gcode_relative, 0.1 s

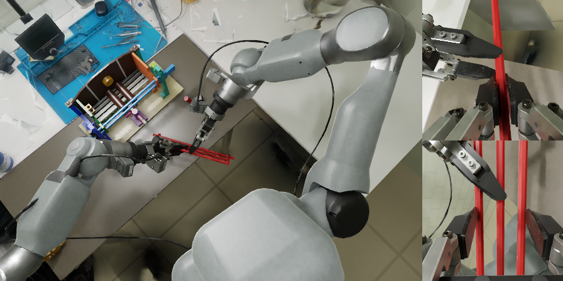R 336 -56 79, -26 77 -59, 45 -44 -77, 51. L 349 -34 78, -22 -78 -59, -48 61 -63, 8. Camera 98 34 1074, 22 -14 -96, -55 -84 0

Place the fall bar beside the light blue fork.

T1 G91 G1 X0.0 Y0.0 Z0.0 A0.0 B0.0 C0.0 S10.3
T2 G91 G1 X0.5 Y-0.3 Z0.1 A-0.3 B-0.1 C0.0 S0.0
